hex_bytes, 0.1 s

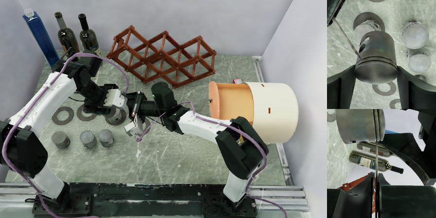R -118 738 492, -94 27 21, -29 -95 -6, 2. L -197 762 471, 38 92 9, -19 17 -97, 57. Camera 944, 4 85 52, 100 -4 0

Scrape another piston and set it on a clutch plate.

800800800800800800FFF8058007FC7F97FC7FECFA
